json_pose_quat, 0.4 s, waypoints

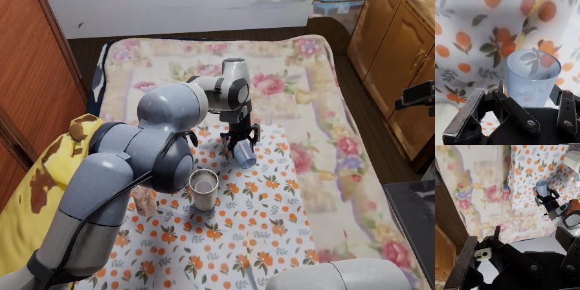R 326 -494 458, 46 25 -85, 2 96 29, 88. L 558 -180 30, -34 -8 -94, 26 -97 -1, 71. Camera -127 -25 958, 62 -6 -78, -10 -100 0
{"right": {"position": [0.326, -0.494, 0.458], "rotation": [0.233, 0.043, 0.962, 0.138], "gripper": 0.088}, "left": {"position": [0.558, -0.180, 0.030], "rotation": [0.016, 0.975, 0.131, -0.176], "gripper": 0.071}}

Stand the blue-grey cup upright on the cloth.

{"left": {"position": [0.563, -0.184, 0.027], "rotation": [0.020, 0.976, 0.130, -0.176], "gripper": 0.025}}
